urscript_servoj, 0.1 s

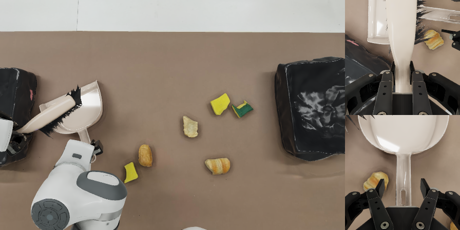R joints 45 48 20 -63 -34 125 48, 480 290 106, 35 16 -92, 43 -90 1, 67. L joints 7 -7 -9 -118 -2 113 59, 526 426 215, 0 0 -100, -83 -56 0, 24. Camera 496 25 856, 12 -4 -99, -1 -100 3
servoj([0.7838, 0.8431, 0.3505, -1.0912, -0.5873, 2.1831, 0.8402]) # right
rq_move(60) # right
servoj([0.1302, -0.1143, -0.1540, -2.0621, -0.0271, 1.9712, 1.0249]) # left
rq_move(186) # left

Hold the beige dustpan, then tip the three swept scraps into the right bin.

servoj([0.7842, 0.8691, 0.3524, -1.0585, -0.5858, 2.1810, 0.8383]) # right
rq_move(58) # right
servoj([0.1303, -0.1242, -0.1538, -2.0711, -0.0274, 1.9714, 1.0242]) # left
rq_move(255) # left
